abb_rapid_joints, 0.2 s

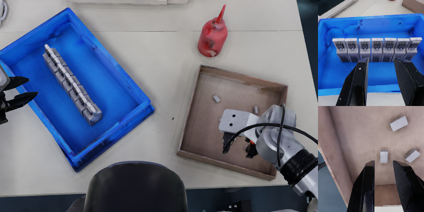R joints -39 -86 40 -25 5 54 71, 209 -261 33, -1 2 -100, 93 -37 -2, 21. L joints -13 64 17 -4 -34 36 -68, 298 205 139, 50 -71 -50, -81 -58 0, 30. Camera -1 0 861, 34 -6 -94, -1 -100 6
T_ROB_R: MoveAbsJ [-38.8,-85.7,40.2,-24.7,5.4,54.3,70.8], vmax, fine, tool0;
T_ROB_R: g_MoveTo 21.2;
T_ROB_L: MoveAbsJ [-13.5,64.3,17.4,-4.4,-33.9,35.6,-67.9], vmax, fine, tool0;
T_ROB_L: g_MoveTo 30.0;

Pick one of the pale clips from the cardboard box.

T_ROB_R: MoveAbsJ [-38.8,-85.3,40.8,-24.5,4.6,54.2,70.5], vmax, fine, tool0;
T_ROB_R: g_MoveTo 20.2;
T_ROB_L: g_MoveTo 30.3;
